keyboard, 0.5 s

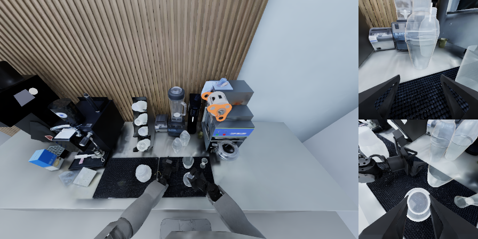R 77 835 238, -53 62 58, 74 1 67, 44. L -55 907 393, 33 18 93, 94 0 -34, 89. Base. Camera 957, 0 73 69, 100 0 0

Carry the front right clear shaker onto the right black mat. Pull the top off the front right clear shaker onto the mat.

R> a1 f16 w1 x7
